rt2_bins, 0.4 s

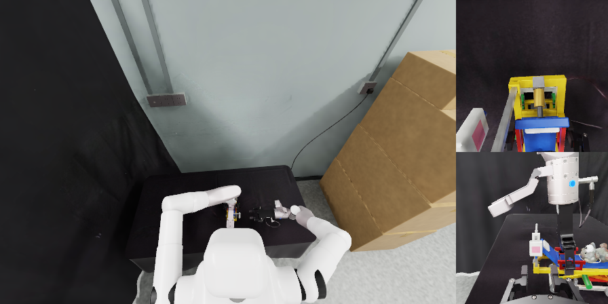R 379 -137 126, 4 100 -1, 100 -4 3, 32. L 455 -18 71, 14 -1 -99, 10 100 0, 69. Camera -58 14 1181, 67 -3 -74, -7 -100 -3

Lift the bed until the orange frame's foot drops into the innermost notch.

0 128 128 128 128 128 128 141 128 128 122 128 128 128 0
